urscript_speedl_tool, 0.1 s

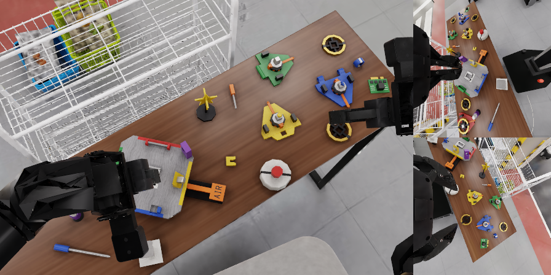R 309 865 381, -27 90 33, 96 21 20, 98. L -116 849 232, 16 95 28, -96 22 -18, 0. Camera 1089, 0 93 36, 100 0 0

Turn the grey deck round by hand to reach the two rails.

speedl(in_tool([0.000, 0.000, 0.000, 0.00, 0.00, 0.00]), a=5) # right
rq_move(0) # right
speedl(in_tool([-0.030, -0.058, 0.032, 0.05, 0.07, 0.67]), a=5) # left
rq_move(255) # left
